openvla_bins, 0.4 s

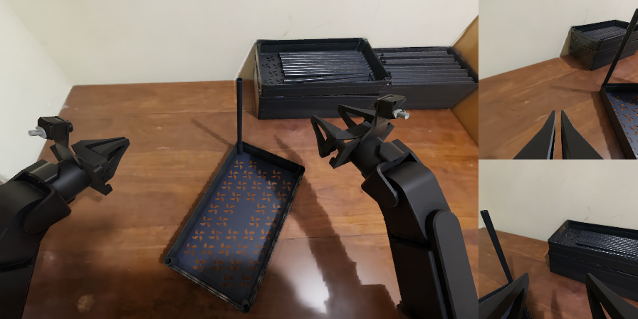R 174 -85 412, -41 -73 55, 91 -36 20, 61. L -229 -32 416, 44 -58 68, 89 40 -23, 6. Base. Camera 537, 0 -50 -87

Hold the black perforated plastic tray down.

128 128 128 128 128 128 153 128 128 128 128 128 128 14 143 128 128
